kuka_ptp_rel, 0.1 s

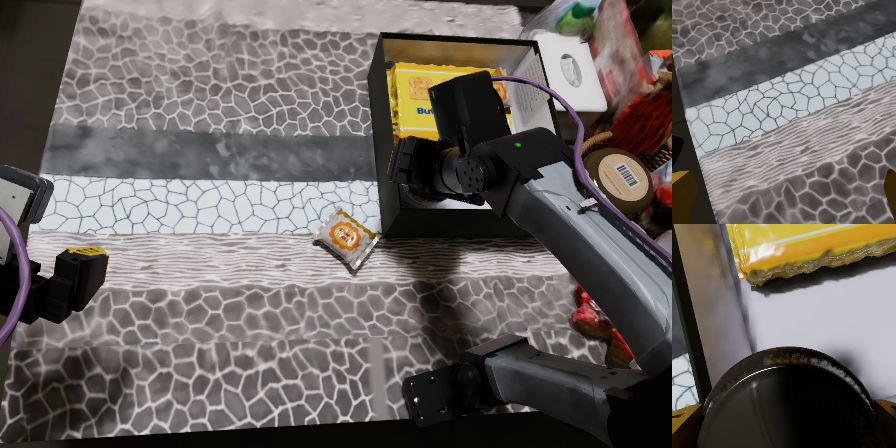R joints 6 74 54 -45 11 29, 300 -311 138, 44 -14 -89, -42 -91 -6, 77. L joints -25 58 56 -43 5 7, 263 170 234, 60 -39 -70, -56 -83 -2, 93. Camera 37 -17 730, 33 -21 -92, -25 -96 13

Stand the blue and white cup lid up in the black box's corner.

R: PTP_REL {A1 -0.01, A2 0.07, A3 0.10, A4 -0.14, A5 -0.04, A6 0.01}
R: GRIP(71.9)
L: PTP_REL {A1 0.10, A2 -0.19, A3 -0.14, A4 0.24, A5 0.18, A6 0.01}
L: GRIP(93.0)
